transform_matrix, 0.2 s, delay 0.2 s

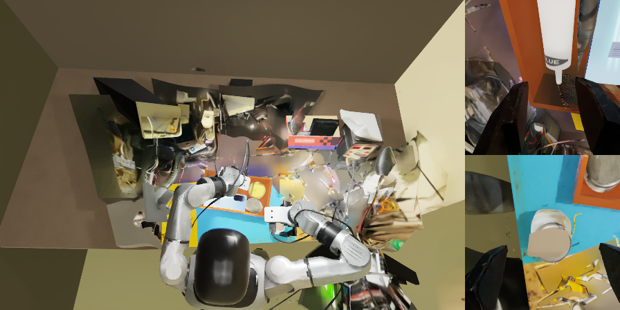R 184 -170 114, -2 26 -97, 100 2 -1, 75. L 340 45 77, 27 20 -94, -95 19 -23, 35. Camera -12 -14 1113, 40 2 -92, 5 -100 0
right matrix: -0.015 1.000 -0.015 0.184 0.966 0.018 0.259 -0.170 0.259 -0.011 -0.966 0.114; gripper: 0.075
left matrix: -0.133 -0.955 0.266 0.340 -0.960 0.191 0.204 0.045 -0.245 -0.229 -0.942 0.077; gripper: 0.035

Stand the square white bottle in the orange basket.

right matrix: -0.005 1.000 -0.006 0.182 0.967 0.006 0.254 -0.171 0.254 -0.005 -0.967 0.098; gripper: 0.076
left matrix: -0.132 -0.955 0.267 0.322 -0.962 0.188 0.197 0.061 -0.238 -0.231 -0.943 0.091
